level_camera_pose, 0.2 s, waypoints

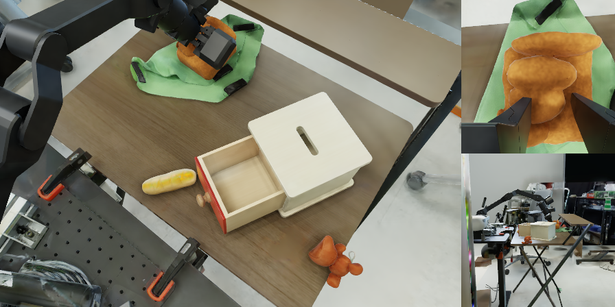R -60 538 521, 29 86 41, 77 5 -64, 32. Camera 610, 0 90 45, 100 0 0
R485634380529586541577505436032

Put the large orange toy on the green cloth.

R485635380529586541577505436070
